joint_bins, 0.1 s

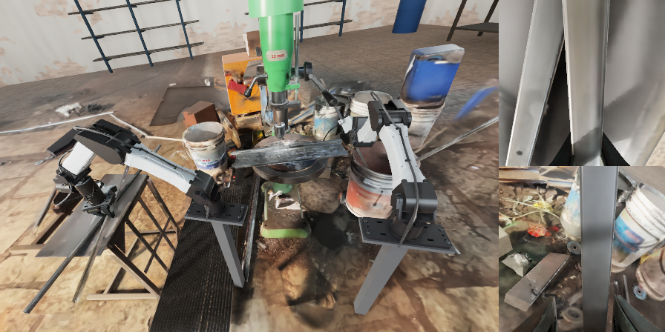R joints 5 158 98 39 -1 -30, 661 -221 -47, 93 10 -36, 28 -84 46, 38. L joints 95 143 109 -56 -1 68, -39 749 -47, -1 0 -100, 45 -89 0, 13. Camera -418 -6 569, 75 25 -62, 23 -97 -12

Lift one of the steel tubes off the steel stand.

129 120 120 128 129 128 103 128 125 133 117 128 128 0
